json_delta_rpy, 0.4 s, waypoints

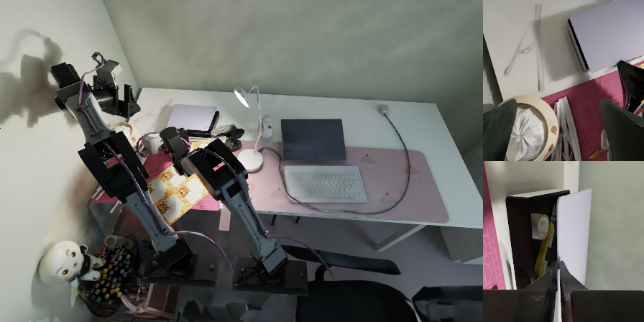R 485 234 70, 84 43 -32, 35 1 94, 2. L 452 378 231, 81 -29 -51, -34 -94 1, 81. Camera -163 -49 856, 55 4 -83, 8 -100 1

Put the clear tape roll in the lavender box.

{"right": {"position": {"x": 12.4, "y": -5.1, "z": -10.0}, "rotation": {"roll": 0.5, "pitch": -0.3, "yaw": -0.4}, "grip": 0.00}, "left": {"position": {"x": 0.0, "y": 0.0, "z": -2.0}, "rotation": {"roll": 0.1, "pitch": 0.5, "yaw": -0.1}, "grip": 0.94}}
